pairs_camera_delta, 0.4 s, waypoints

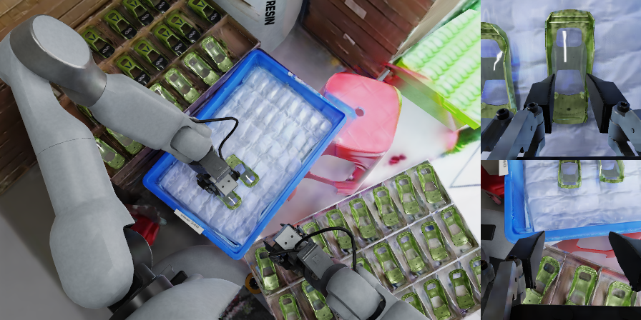R 85 187 1004, -42 -21 88, 71 -69 17, 60. L -50 86 1148, 21 46 86, -71 68 -19, 31. Camera 1244, 0 -24 -97

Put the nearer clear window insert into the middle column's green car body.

R: position x=+0 y=+0 z=+0 rotation rx=-0.4 ry=+0.4 rz=+0.0 grip=+2 | L: position x=+10 y=-42 z=-43 rotation rx=+0.1 ry=+0.4 rz=-0.1 grip=-1
